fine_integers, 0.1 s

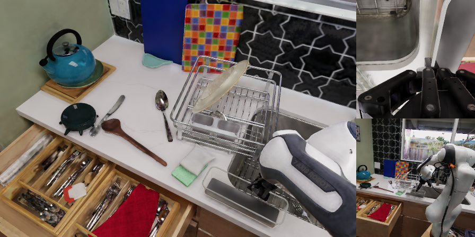R 407 -257 315, 34 20 -92, -46 89 2, 4. Camera 226 111 1002, 56 -36 -74, -55 -84 -1
40699,-25658,31532,-6433,26698,1563,352

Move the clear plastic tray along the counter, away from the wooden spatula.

41069,-26326,30397,-6658,26482,1446,24
